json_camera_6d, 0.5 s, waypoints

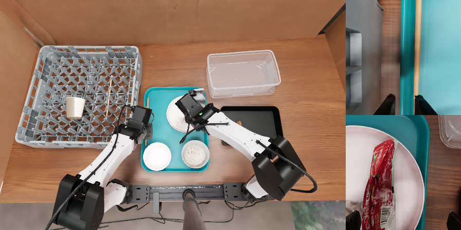R 112 -19 857, 13 -19 97, 98 -13 -15, 67. L -135 63 872, -4 -1 100, 100 1 4, 18. Camera 914, -3 -32 -95
{"right": {"position": [0.112, -0.019, 0.857], "rotation": [-0.155, -0.973, -0.170, 0.980, -0.129, -0.154], "gripper": 0.067}, "left": {"position": [-0.135, 0.063, 0.872], "rotation": [0.012, -1.000, -0.014, 0.999, 0.012, 0.040], "gripper": 0.018}}

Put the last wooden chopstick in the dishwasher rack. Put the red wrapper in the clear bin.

{"right": {"position": [0.107, -0.022, 0.870], "rotation": [-0.142, -0.975, -0.168, 0.979, -0.114, -0.169], "gripper": 0.068}, "left": {"position": [-0.132, 0.056, 0.882], "rotation": [0.010, -1.000, -0.020, 0.999, 0.010, 0.037], "gripper": 0.019}}
